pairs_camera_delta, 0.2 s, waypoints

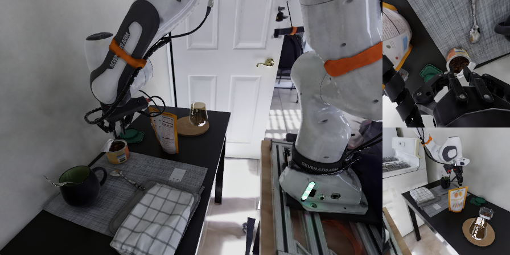R -269 20 735, -10 74 67, -76 38 -53, 30. Camera 534, -4 -84 -54

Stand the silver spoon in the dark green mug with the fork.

position x=+31 y=+26 z=-40 rotation rx=+2.3 ry=-4.8 rz=+0.6 grip=-1
